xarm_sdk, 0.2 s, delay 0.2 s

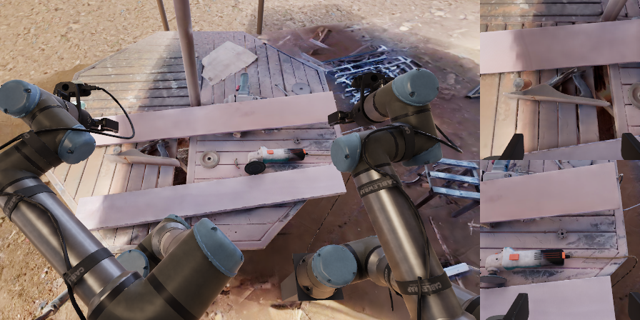R 392 -366 394, 46 5 -89, 3 -100 -4, 87. L 391 403 383, 46 -5 -89, -1 -100 5, 87. Camera -134 -19 1030, 53 -1 -85, -3 -100 0
right.set_servo_cartesian([391.8, -366.1, 394.3, -177.3, -27.6, 0.6])
right.set_gripper_position(848)
left.set_servo_cartesian([390.6, 403.4, 383.4, 176.9, -27.2, 0.6])
left.set_gripper_position(848)

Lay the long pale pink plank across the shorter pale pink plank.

right.set_servo_cartesian([452.3, -389.7, 346.5, -173.1, -25.9, 1.6])
left.set_servo_cartesian([432.8, 497.4, 325.7, 171.7, -25.9, 1.0])
